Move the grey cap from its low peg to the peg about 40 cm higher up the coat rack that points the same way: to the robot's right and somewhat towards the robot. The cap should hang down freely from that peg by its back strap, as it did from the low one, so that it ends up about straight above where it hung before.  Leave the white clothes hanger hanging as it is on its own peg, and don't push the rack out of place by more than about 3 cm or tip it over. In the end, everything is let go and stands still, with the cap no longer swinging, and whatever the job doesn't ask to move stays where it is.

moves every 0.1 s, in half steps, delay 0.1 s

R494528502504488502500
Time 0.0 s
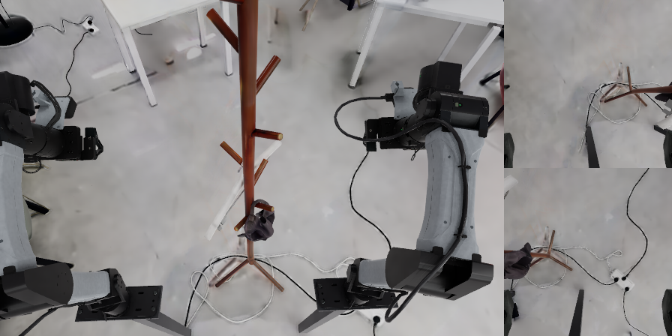C557 R579640364499587549600499504098 L402638355500587549600498504098

R488558501508476504500
R474590499510464507494
R464600494514458507494
R454606494514456507491
R452608493514454509494
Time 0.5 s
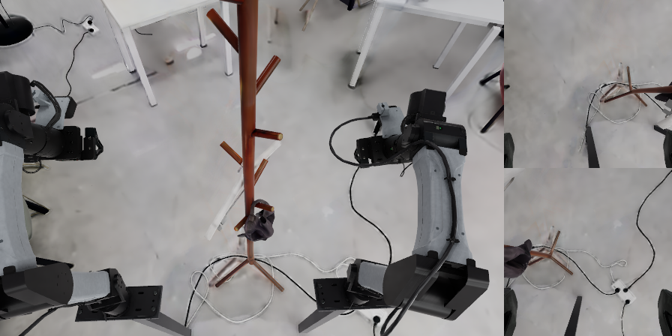C557 R576659365488585551598501521090 L402638355500587549600498504098

R448608495514454509491
R444608495515454511493
R442606495515454511491
R438604493515454511494
R434604494515454511491
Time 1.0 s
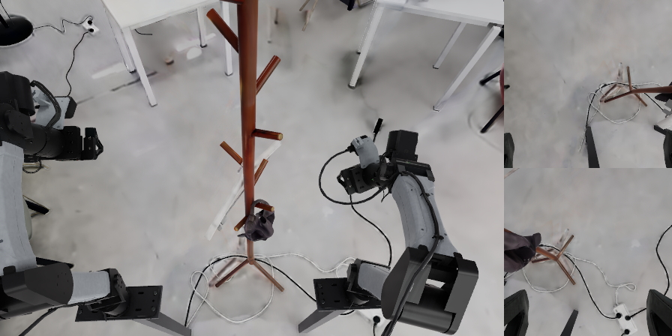C557 R568685365472579554589501545075 L402638355500587549600498504098

R430610494511452511493
R426614490507452510491
R426614490509454511494
R425612488509454513491
R425612484507454512493
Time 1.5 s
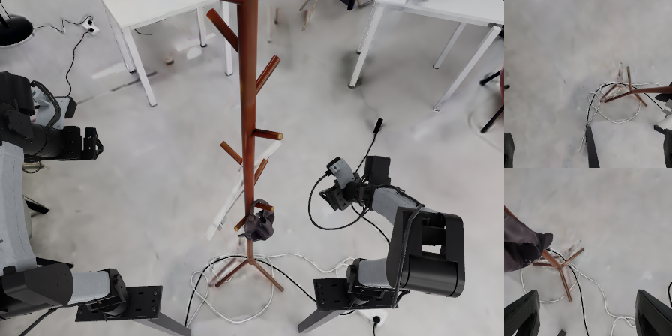C557 R557710367455573551574498568060 L402638355500587549600498504098

R423610484505454512490
R423608484507454512493
R423608486507454512491
R423608484507456510494
R422602494509456511500
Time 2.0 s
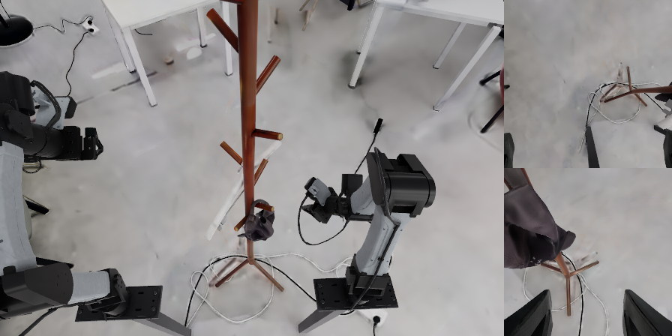C557 R543736365439568540552497585045 L402638355500587549600498504098

R423594510513456513500
R433582514515456513500
R441570513515456513500
R459534510515468511500
R474506507514478509500
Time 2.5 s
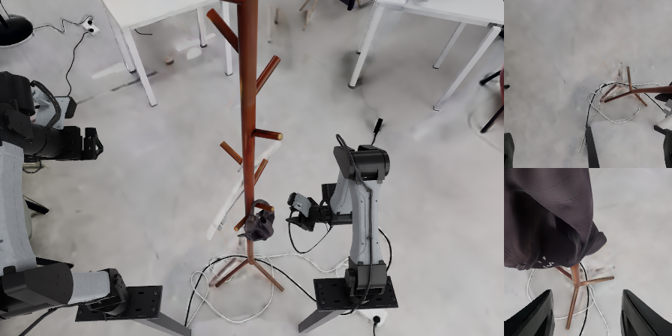C557 R532755367428564527530494595045 L402638355500587549600498504098

R482492501508488508500
R486492503506492506500
R486494503504494506500
R488494503504494506500
R490496501502494506500
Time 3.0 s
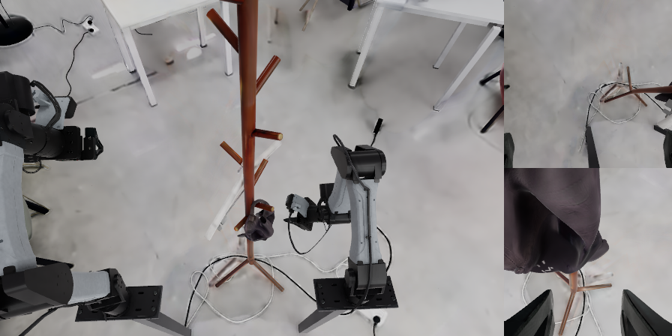C557 R531754367426562526527492596045 L402638355500587549600498504098

R494496502
hold
hold
hold
hold
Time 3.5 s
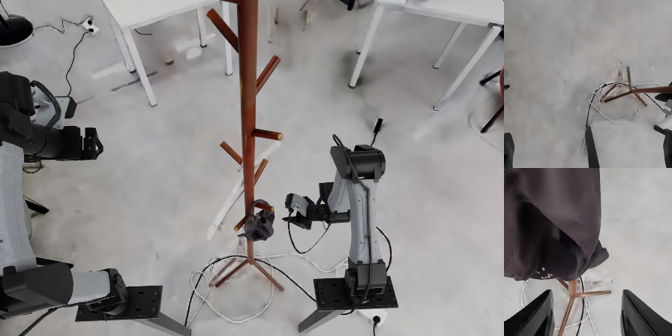C557 R530754368424560525525492596045 L402638355500587549600498504098

hold
hold
hold
R490508501
R480514505
R470522506500500502500
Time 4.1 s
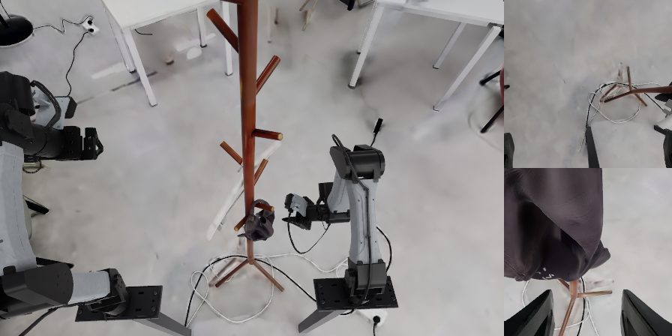C557 R529755368423560524523491597045 L402638355500587549600498504098

R469524510
R469528512496506500500
R471528512494508500500
R473526513494508500500
R477526513494508498500
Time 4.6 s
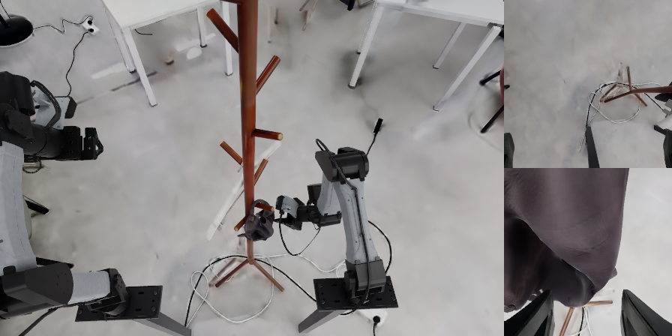C557 R521760369422558522521491597045 L402638355500587549600498504098

R481522515496508498500
R485518515496508498500
R491516514496510498500
R493512512498508498500
R497510510498508498500
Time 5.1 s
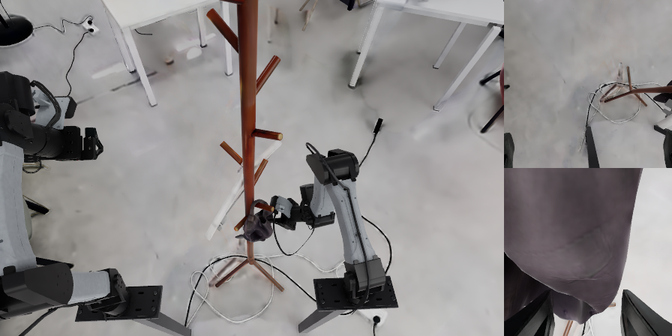C557 R517763370422559522522492597045 L402638355500587549600498504098

R500506508498506498500
R500502508500506498500
R502502506
R502502506
R502502504
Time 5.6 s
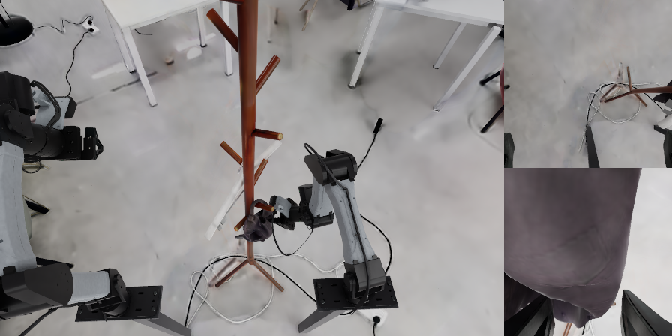C557 R517763371423559524523492597045 L402638355500587549600498504098

hold
hold
hold
hold
hold
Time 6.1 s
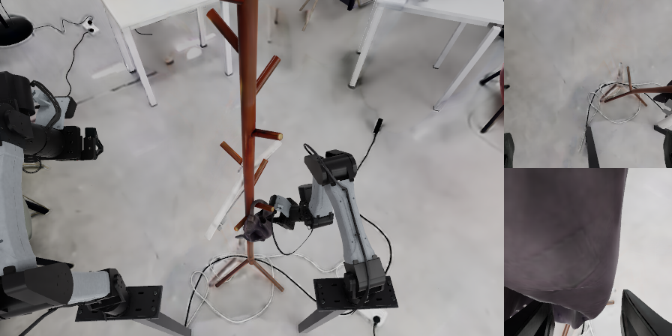C557 R517764371423559525525492597045 L402638355500587549600498504098

hold
R500500498498500500460
R500500498500500500460
R500500498500500500480
R502500498500500500486
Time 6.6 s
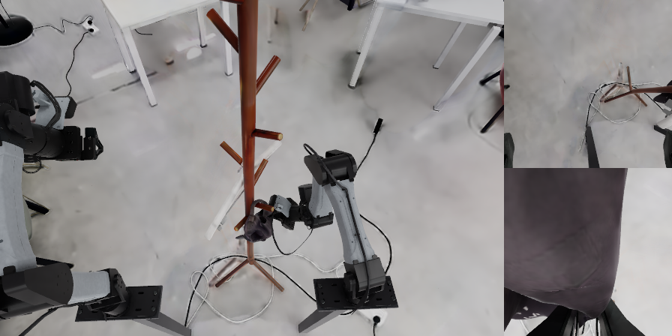C557 R517764372423559525525492596014 L402638355500587549600498504098

R502502496500500500487
R500500496500500500488
R502500496
R506480508502500500490
R507458520506500502490
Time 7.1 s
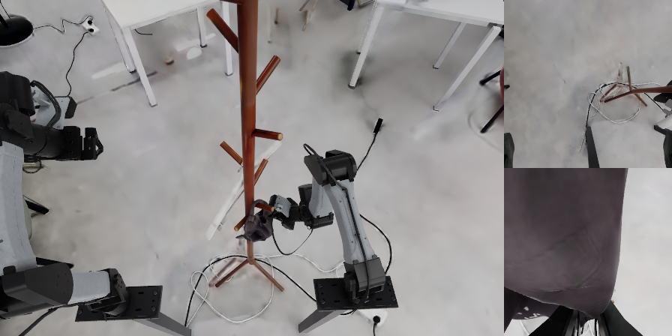C557 R517764372423559525525492596013 L402638355500587549600498504098

R513442521508500502490
R517428521510498503490
R527426515512498503490
R533424512516498505490
R544428498514496505490
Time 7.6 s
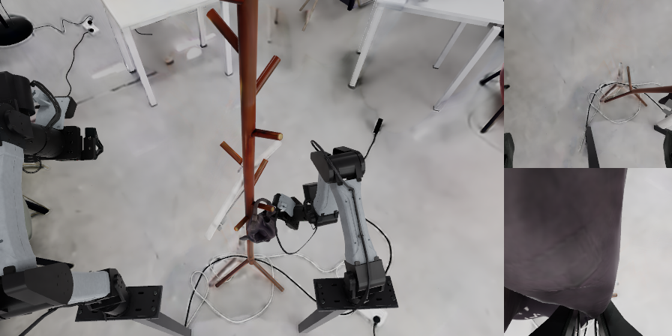C557 R522757369425561525527493596013 L402638355500587549600498504098

R553432487512494505490
R559422483514494505490
R561410483518492507490
R551388487520492507490
R538372494522490507490
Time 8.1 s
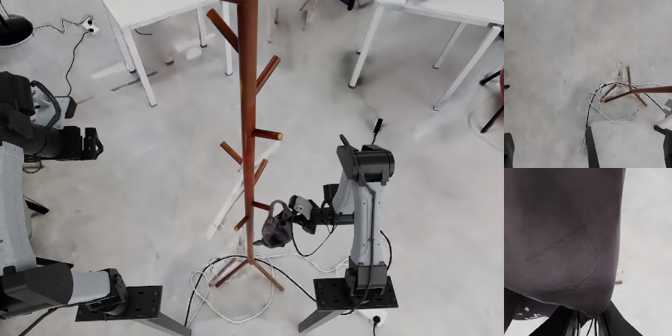C557 R536746360426564523528499596013 L402638355500587549600498504098

R520358503524490507490
R509354511524490505490
R501354510522492505490
R497356510520496505490
R494358508518498507490
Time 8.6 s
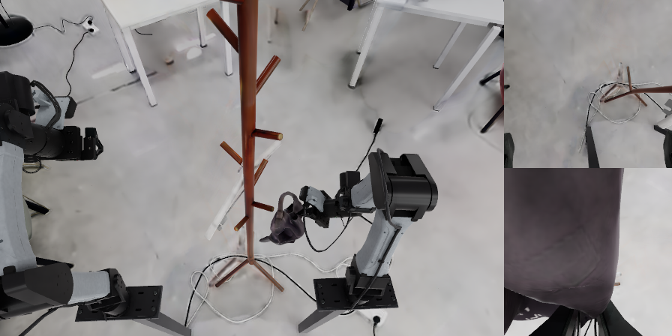C557 R538719356425563521525496597013 L402638355500587549600498504098

R492358508514498507490
R491354512514500507490
R493348520518504507490
R493346518518508507490
R493346512516512505490
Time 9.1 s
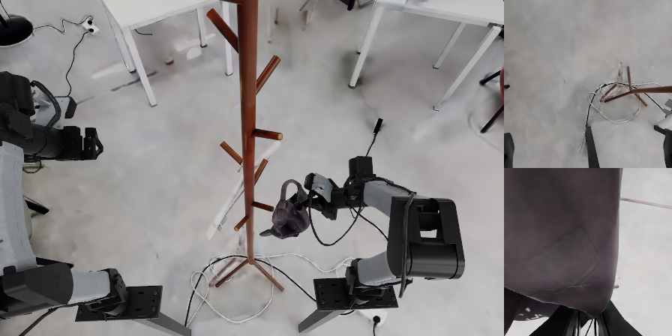C557 R538697354425562523526496596013 L402638355500587549600498504098

R494344508512514505490
R496344504512516505490
R495344510510516505490
R495346512510516503490
R491354520510512503490
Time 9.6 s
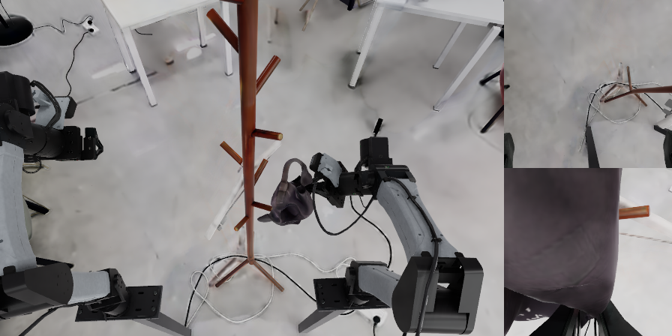C557 R537670353427561530534495594013 L402638355500587549600498504098

R487366521510510503490
R485388523508506502490
R483408523504504504490
R489440515
R494458506504504502490
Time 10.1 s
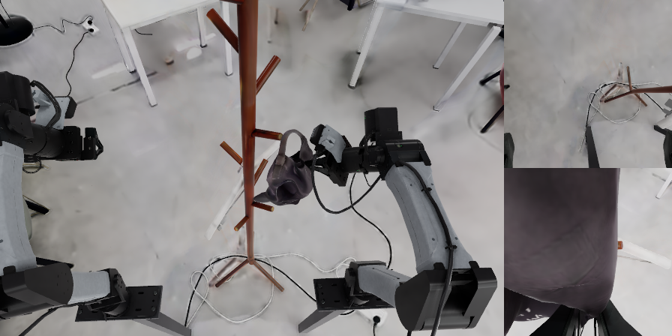C557 R534653358428561533537493593013 L402638355500587549600498504098

R498468500506502502490
R498468500506502502490
R498468500508502502490
R498468500508502502490
R498472498506500502490
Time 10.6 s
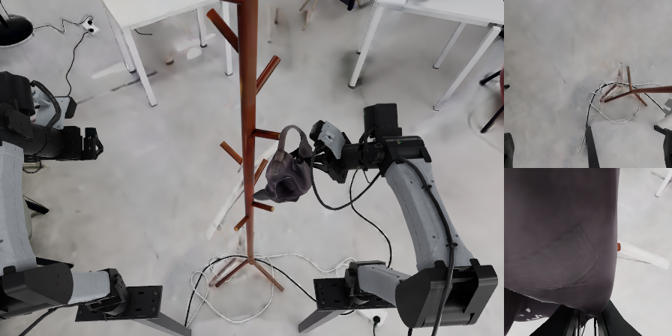C557 R534651358428561534538493592013 L402638355500587549600498504098

R498478496506500502490
R498486496
R498492496
hold
hold
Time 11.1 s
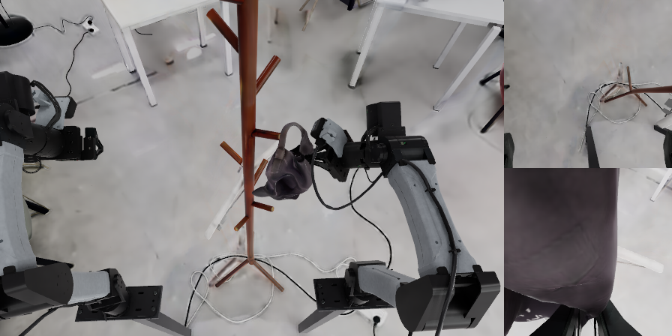C557 R534649357428560536538491592013 L402638355500587549600498504098

hold
R488516507496498500490
R477534513494498500490
R469548522492500498490
R469564526486504497490
R470574528482506495490
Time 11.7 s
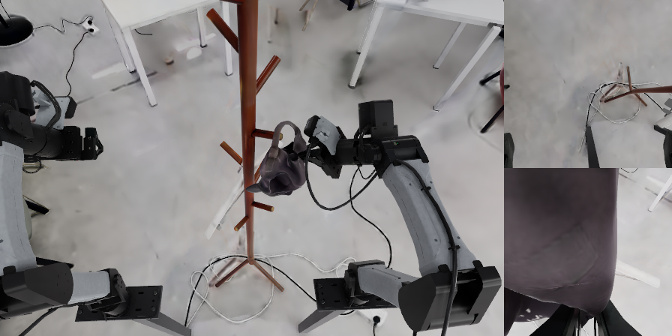C557 R528649361426557536535488593013 L402638355500587549600498504098

R472574531482508495490
R485562519482508493490
R489560517484508493490
R487556519488506493490
R487556517488506493490
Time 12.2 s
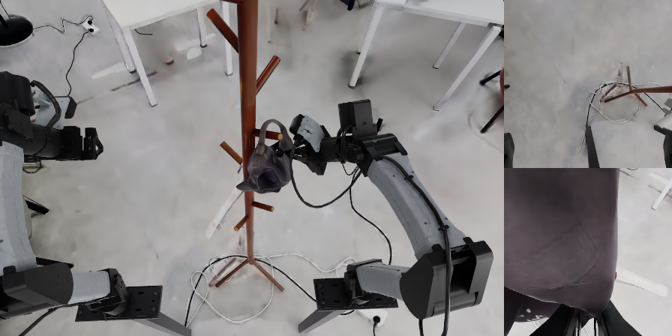C557 R522654366426557535536489593013 L402638355500587549600498504098

R491562512486506493490
R498560508488506493490
R500558506488504493490
R500558506488504493490
R502552504488504493490
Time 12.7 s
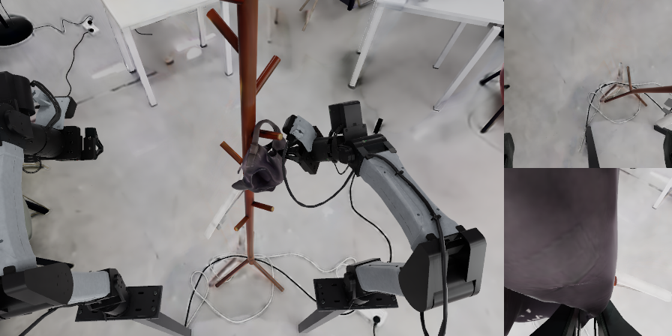C557 R519658368426558535536491593013 L402638355500587549600498504098

R502554502490504493490
R502554502494506496490
R504552502492504496490
R508544502494506494490
R510538505496506494490
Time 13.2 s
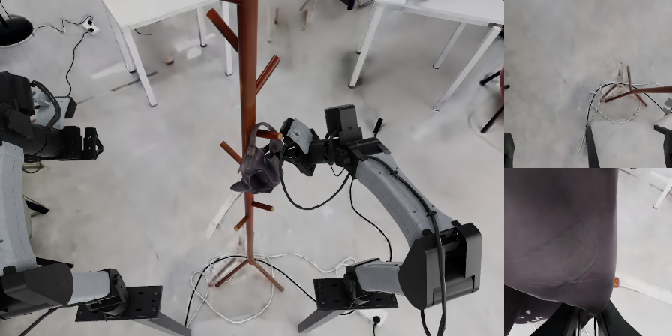C557 R518661368426557535537491593013 L402638355500587549600498504098

R510538503496506494490
R510534503496504494490
R510532503496504494490
R510532503496504494490
R508528502496504494490
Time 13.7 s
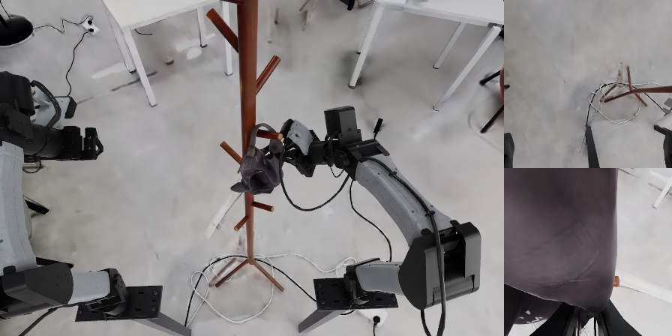C557 R519663368427558536538491592013 L402638355500587549600498504098

R506520500
R504512500
R502508500
R500504500
hold
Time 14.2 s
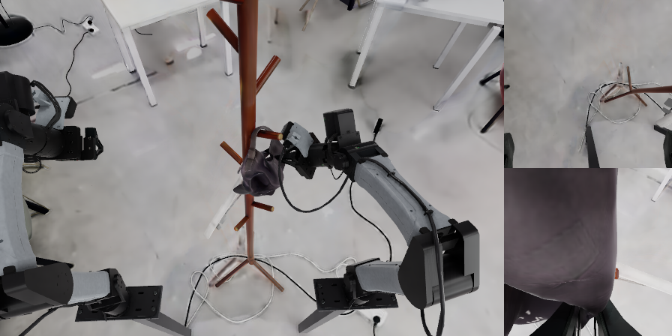C557 R520665369428560536539491592013 L402638355500587549600498504098

hold
hold
hold
R500500498500498500528
R500500500500500500529
R498500498500498500520
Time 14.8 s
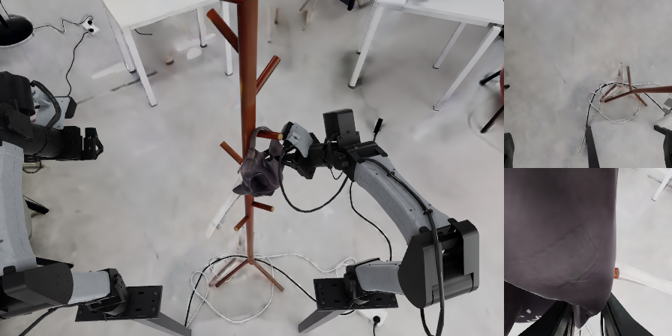C557 R520665369428560536539491592040 L402638355500587549600498504098

hold
hold
hold
R512492495498500500506
R523482489500502500506
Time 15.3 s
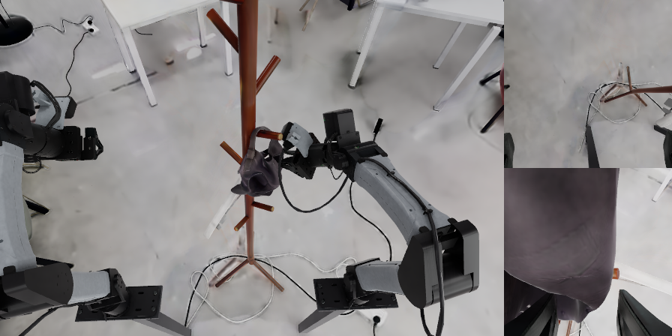C557 R520666367428561534538493592045 L402638355500587549600498504098

R539462482502502500511
R551438479508500502509
R553418481514498503500
R549406485520496505500
R528424492522496505500
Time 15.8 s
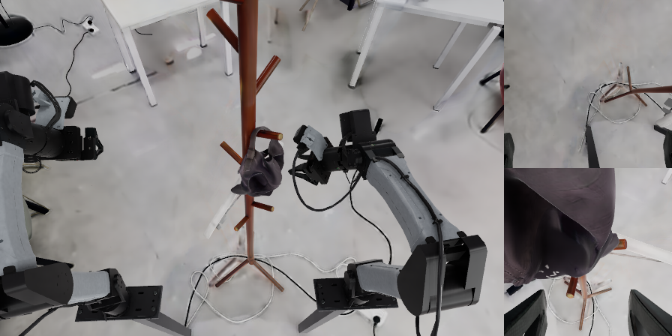C557 R530662362430564532540499591054 L402638355500587549600498504098

R512444499520496503500
R500460502516496503500
R502466504512498503500
R502466504512500503500
R502466504510500501500
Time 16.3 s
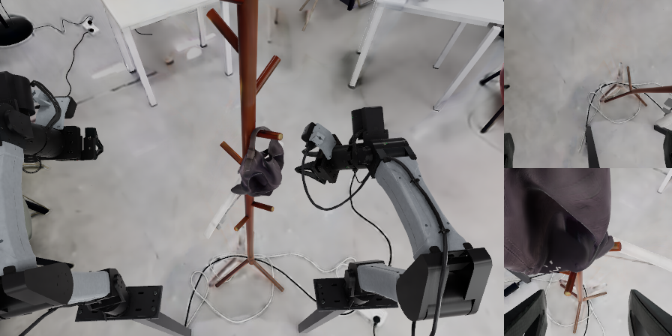C557 R531659362428562533538495592054 L402638355500587549600498504098

R502472502508500500500
R502480502506500500500
R502494500
hold
hold
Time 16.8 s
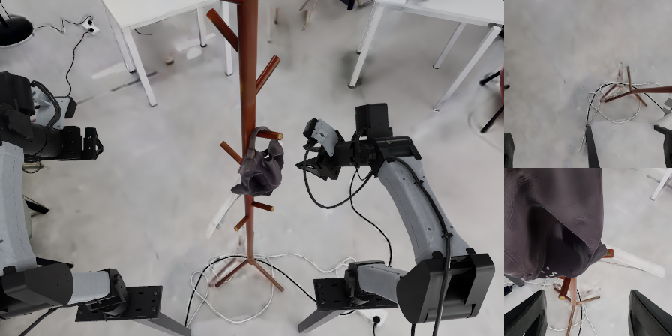C557 R532655362428560535538492592054 L402638355500587549600498504098

hold
hold
hold
hold
hold
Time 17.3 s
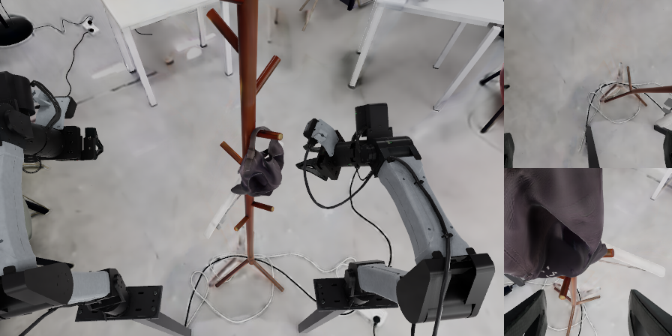C557 R532655362428560535538492592054 L402638355500587549600498504098

hold
hold
hold
hold
hold
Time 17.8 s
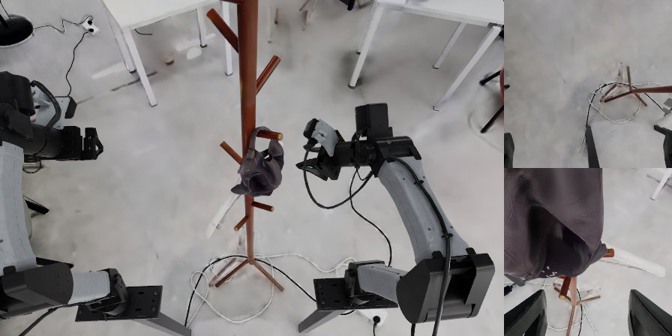C557 R532655362428560535538492592054 L402638355500587549600498504098

done
